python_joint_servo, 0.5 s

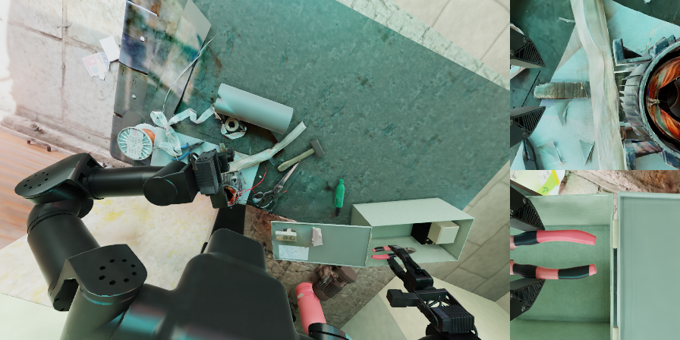R joints 58 -54 -62 -87 29 -67 76, 122 -616 153, -1 -1 -100, 85 52 -1, 57. L joints 5 56 -42 -139 -60 5 -88, 176 169 54, 0 0 -100, -56 83 0, 47. Camera 408 148 750, -33 -16 -93, 45 -90 0
right.servo_j([1.011, -0.935, -1.084, -1.511, 0.507, -1.162, 1.319])
right.gripper.move(0.057)
left.servo_j([0.094, 0.982, -0.727, -2.434, -1.053, 0.084, -1.544])
left.gripper.move(0.047)

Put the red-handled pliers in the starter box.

right.servo_j([0.741, -0.909, -0.754, -1.356, 0.947, -1.129, 0.965])
right.gripper.move(0.015)
left.servo_j([0.062, 1.002, -0.766, -2.438, -1.044, 0.110, -1.532])
left.gripper.move(0.046)
